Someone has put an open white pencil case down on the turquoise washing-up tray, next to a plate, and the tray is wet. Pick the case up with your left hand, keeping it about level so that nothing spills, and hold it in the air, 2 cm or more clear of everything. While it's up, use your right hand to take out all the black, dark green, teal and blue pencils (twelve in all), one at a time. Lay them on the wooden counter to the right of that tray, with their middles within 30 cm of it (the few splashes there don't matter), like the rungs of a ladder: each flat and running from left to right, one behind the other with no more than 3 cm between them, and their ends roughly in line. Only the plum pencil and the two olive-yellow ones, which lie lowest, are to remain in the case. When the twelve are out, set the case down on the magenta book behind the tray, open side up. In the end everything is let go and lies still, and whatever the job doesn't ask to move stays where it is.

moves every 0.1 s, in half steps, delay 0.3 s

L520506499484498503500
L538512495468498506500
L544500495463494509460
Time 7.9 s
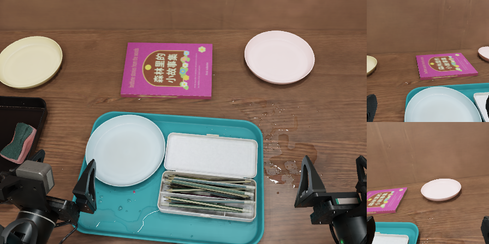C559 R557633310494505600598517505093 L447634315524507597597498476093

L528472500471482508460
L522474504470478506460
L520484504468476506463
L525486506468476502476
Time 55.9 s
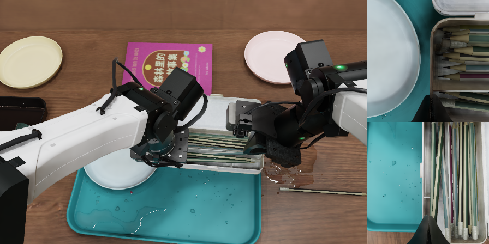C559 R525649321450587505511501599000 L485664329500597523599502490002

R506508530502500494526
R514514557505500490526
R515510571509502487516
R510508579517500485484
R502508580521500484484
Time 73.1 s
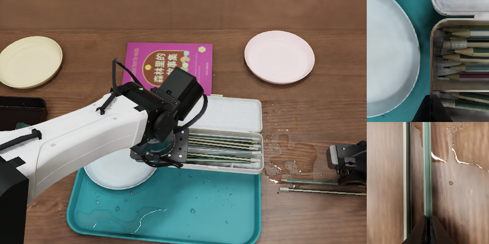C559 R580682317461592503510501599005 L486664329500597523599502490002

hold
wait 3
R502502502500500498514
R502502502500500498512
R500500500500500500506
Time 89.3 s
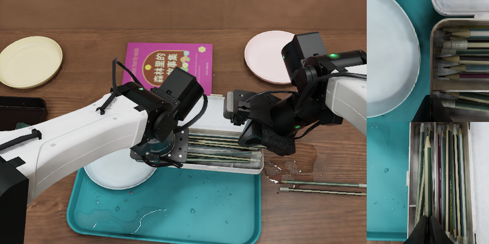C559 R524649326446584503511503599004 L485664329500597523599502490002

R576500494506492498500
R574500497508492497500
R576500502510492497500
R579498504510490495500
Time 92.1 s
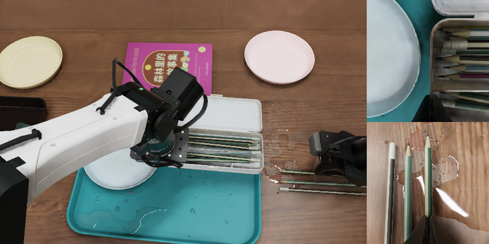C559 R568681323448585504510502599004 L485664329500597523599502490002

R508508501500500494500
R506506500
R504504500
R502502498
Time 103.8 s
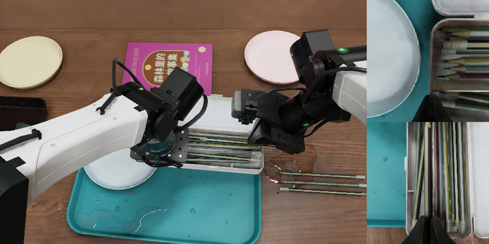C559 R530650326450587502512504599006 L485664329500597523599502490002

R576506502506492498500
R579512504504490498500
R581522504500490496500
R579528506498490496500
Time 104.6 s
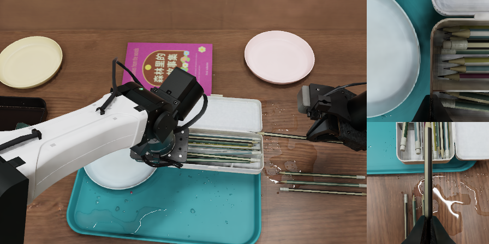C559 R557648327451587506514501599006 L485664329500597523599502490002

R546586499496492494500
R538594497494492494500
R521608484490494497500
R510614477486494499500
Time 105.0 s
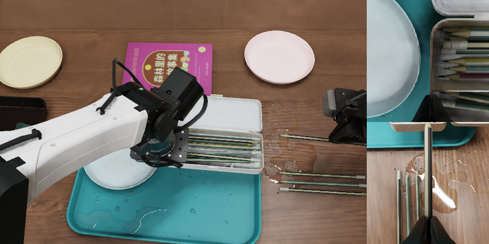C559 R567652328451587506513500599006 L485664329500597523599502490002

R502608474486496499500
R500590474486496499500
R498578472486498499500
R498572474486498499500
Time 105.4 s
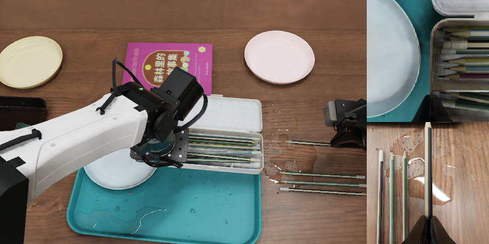C559 R573663331453588509511496599006 L485664329500597523599502490002

R498570472486498501500
R496566470486498501500
R496562472486498501500
R496554472486498499500
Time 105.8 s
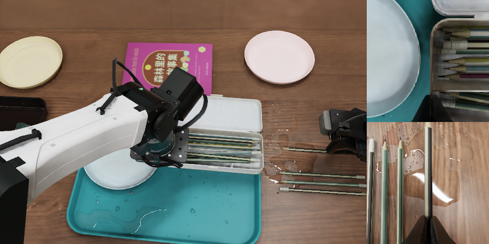C559 R573672331453588508511496599006 L485664329500597523599502490002

R496554472486498499500
R494554472488498499500
R494556470486498501500
R494554468486498501500
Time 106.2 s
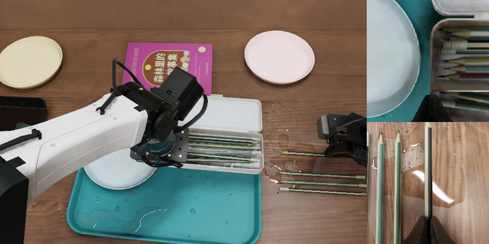C559 R573676331453588508510496599006 L485664329500597523599502490002

R494548470486498501500
R494542472486498501500
R494538472486500501500
R496538474488500499500
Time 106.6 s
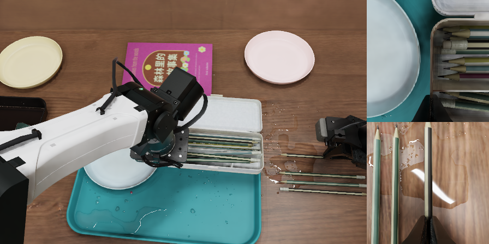C559 R573678331453588508510497599006 L485664329500597523599502490002

R496536474488500499500
R494536472488500499500
R496530476490498501500
R497520486494498500500
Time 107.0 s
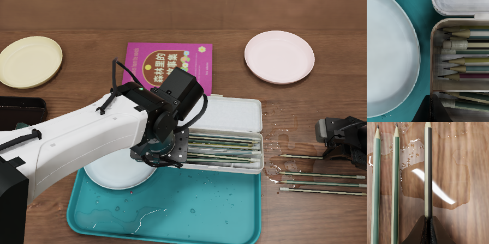C559 R573679331453588507510497599006 L485664329500597523599502490002

R500508494
R500504498
hold
hold
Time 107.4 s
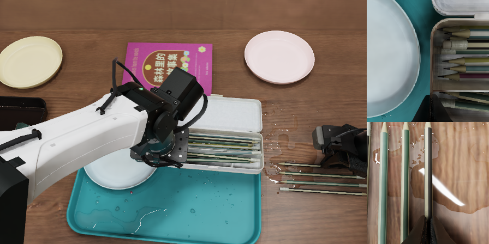C559 R573683328453588503510502600006 L485664329500597523599502490002

R500502498498500500514
R500502498498500500512
R500500500500500500506
hold
hold
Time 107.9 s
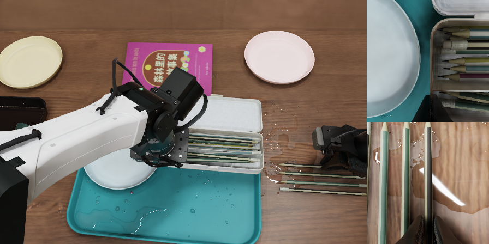C559 R573683328453588503510502600014 L485664329500597523599502490002

hold
R502486506504500498500
R505472512510500495500
R510448521517500491500
R512422529527500488500
R504382530533500491509
R492356523532500496509
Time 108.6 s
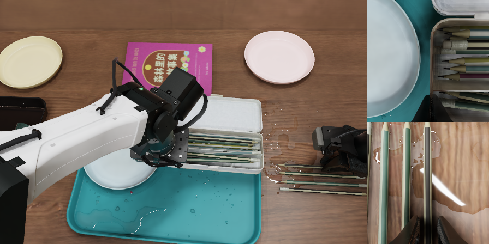C559 R573683328453588503510502600018 L485664329500597523599502490002

R453360516530500502500
R419368522534500503500
R399398522531502506500
R393430512523504510500
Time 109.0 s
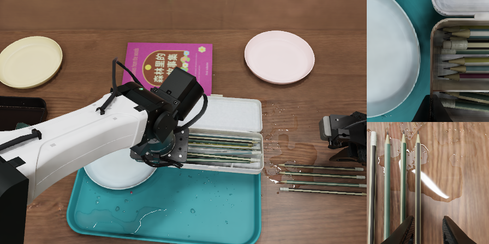C559 R574671330458590512509491599026 L485664329500597523599502490002

R400452505515506511500
R426464500509508511500
R426464502511506509495
R420468504515506509495
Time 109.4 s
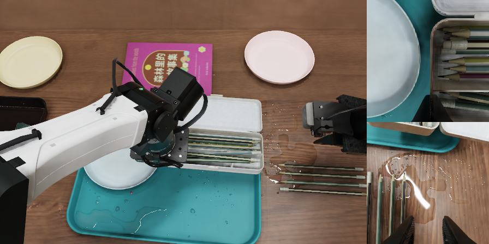C559 R560656333459587526506474596026 L485664329500597523599502490002

R404468503515504509495
R430472499509506507495
R434478499509508507495
R428482503512510505495
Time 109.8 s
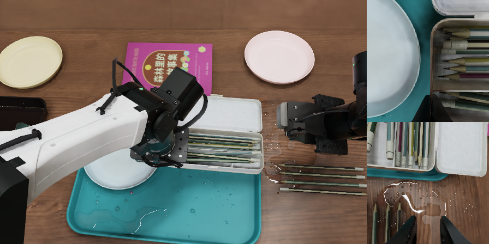C559 R548654334456584532507467594021 L485664329500597523599502490002

R412484501514508505495
R436482499508508505495
R442494498504510506500
R440500504504508504500
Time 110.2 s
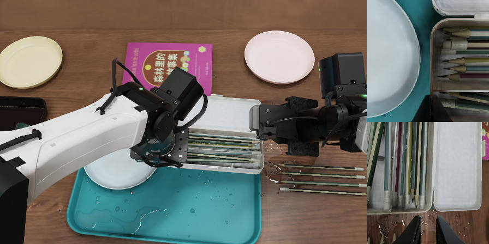C559 R535654335455581538507461592014 L485664329500597523599502490002

R434504501502506504500
R444508500498508502500
R464510501496508502500
R474514500496508502500
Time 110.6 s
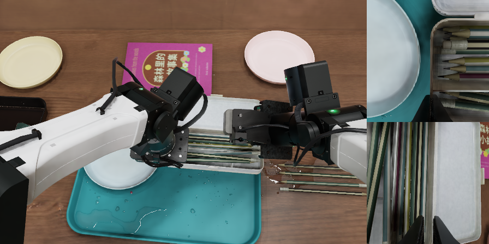C559 R525654335454579542507457590010 L485664329500597523599502490002

R480514501498506502500
R478514500
R480512499
R480508499
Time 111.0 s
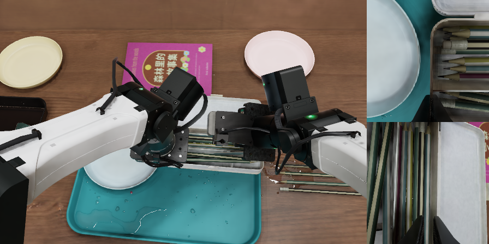C559 R519657336455579542509457590010 L485664329500597523599502490002

R482508499
R484508497
R484510497
R488504497
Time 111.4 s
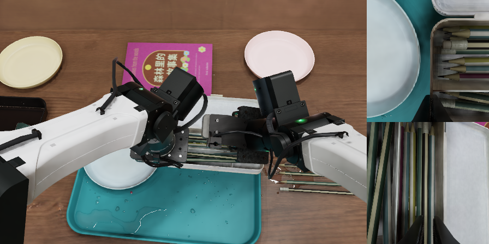C559 R517660336455579542510458590010 L485664329500597523599502490002

R490500499
R492494499
R490492499
R490492499
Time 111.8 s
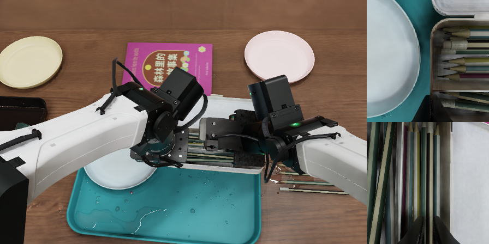C559 R516662336456579541510458590010 L485664329500597523599502490002

R490492499
R492492501
R496492500
R498494502
R498494502
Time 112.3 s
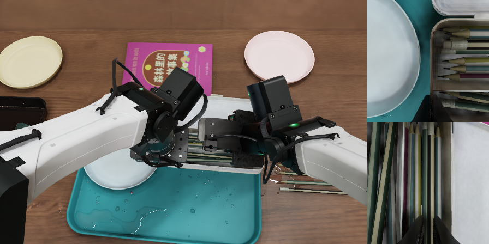C559 R515662335455579541510459590010 L485664329500597523599502490002

R498494502
R498494500
R500494502
R500494502
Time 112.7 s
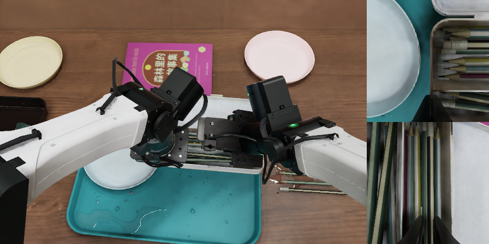C559 R515662335455579541511459590010 L485664329500597523599502490002

R500494502
R500494502
R500494502
R500494502
R500496502
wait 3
R498502504
R498508506
R497512508
R497520510
R498522506
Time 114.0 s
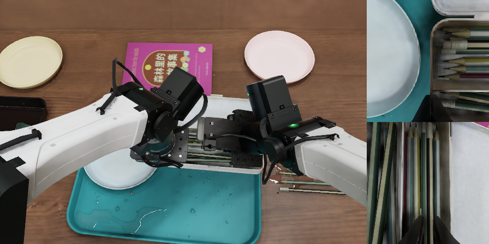C559 R514662336455579542511458590010 L485664329500597523599502490002

R498528504
R498526504
R498524504
R500522502
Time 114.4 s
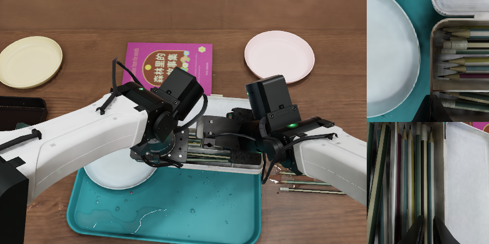C559 R514662337455578543511457589010 L485664329500597523599502490002

R500518500
R500518500
R500518500
R500518500
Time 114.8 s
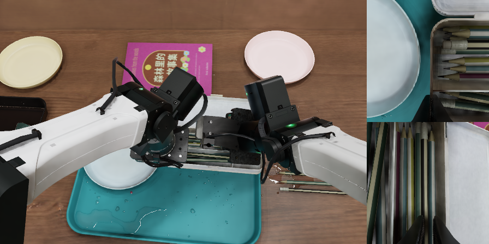C559 R514662337455578543511457589010 L485664329500597523599502490002

R500514500
R500508502
hold
hold
hold
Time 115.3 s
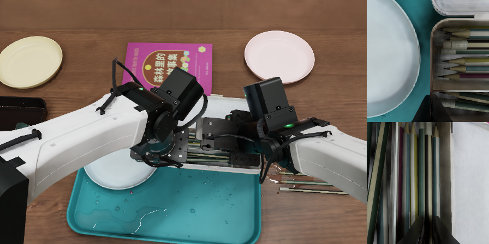C559 R514665337455579542511458590010 L485664329500597523599502490002

hold
hold
hold
hold
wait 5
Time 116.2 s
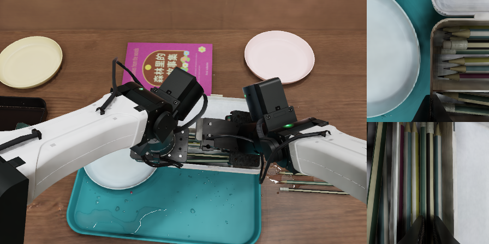C559 R514665337455579542511459590010 L485664329500597523599502490002

hold
hold
R498502502
R498504502502500502500
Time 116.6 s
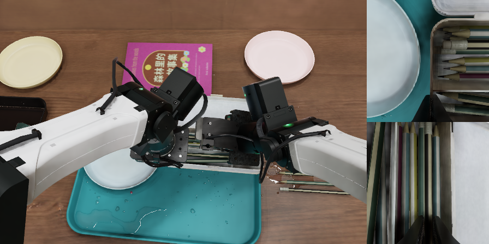C559 R514665337455579542511458590010 L485664329500597523599502490002

R498504502
R500506496
R501510492
R501508492
R501510492
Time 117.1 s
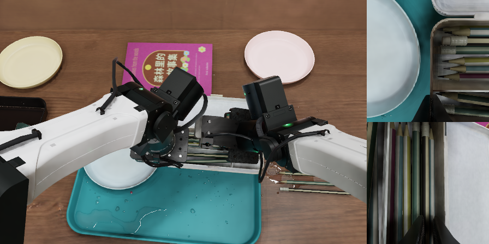C559 R513664339454578544511456589010 L485664329500597523599502490002

R501508492
R503508492
R503508492
R501508492
R501508492
R502508494
R502504496
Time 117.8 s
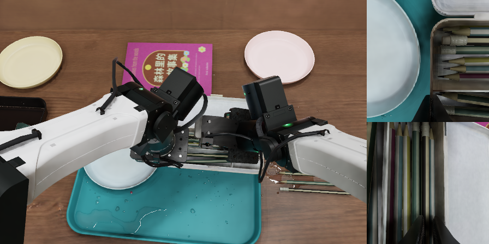C559 R513664339454578544511456589010 L485664329500597523599502490002

R500502496
R500502496
hold
hold
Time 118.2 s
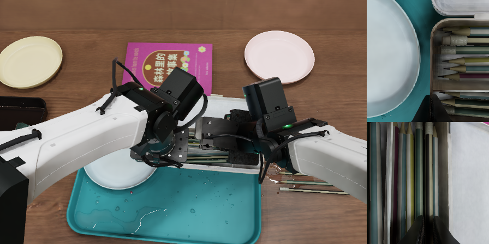C559 R513665338455578543511457590010 L485664329500597523599502490002

R500502498500500500495
R500502498500500500495
hold
hold
hold
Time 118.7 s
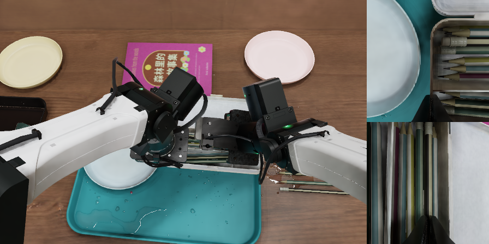C559 R513665338454578543511457590005 L485664329500597523599502490002

R502500502500502498508
hold
hold
hold
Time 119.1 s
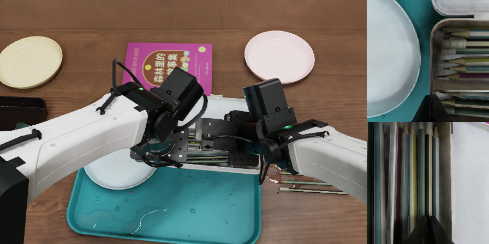C559 R513665338454578542511457590004 L485664329500597523599502490002

R502498502
R502496500
R504492498
R502488496
R503478492
R505468488
R511450481
R514434477506498504500
